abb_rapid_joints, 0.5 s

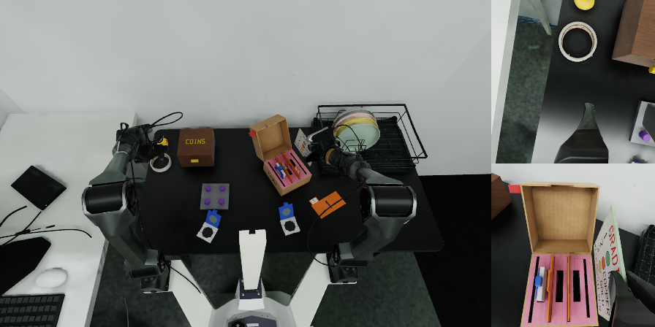R joints -3 92 -42 -79 -20 58, 403 -251 222, 71 30 -63, 42 -91 4, 3. L joints 6 101 -70 -2 48 -5, 388 333 213, 26 0 -97, 16 -99 4, 51. Camera -167 10 1078, 51 -2 -86, -5 -100 -1
T_ROB_R: MoveAbsJ [-3.0,91.8,-42.2,-78.9,-20.5,57.5], vmax, fine, tool0;
T_ROB_R: g_MoveTo 2.9;
T_ROB_L: MoveAbsJ [6.3,101.2,-70.3,-2.0,48.0,-5.0], vmax, fine, tool0;
T_ROB_L: g_MoveTo 50.7;

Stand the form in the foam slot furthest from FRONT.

T_ROB_R: MoveAbsJ [-4.0,97.2,-39.7,-65.0,-26.1,40.3], vmax, fine, tool0;
T_ROB_R: g_MoveTo 0.0;
T_ROB_L: g_MoveTo 49.6;
